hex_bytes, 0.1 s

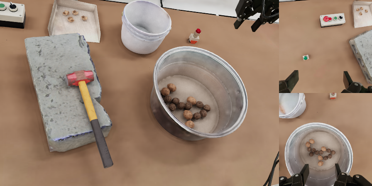R 448 456 571, -1 100 0, 100 1 6, 56. L -498 411 530, 21 96 18, 98 -20 -8, 88. Camera 847, 22 83 52, 97 -25 0

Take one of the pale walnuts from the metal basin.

79F7EA8807FF7F87E75D87BA87D87C7A387B86A000
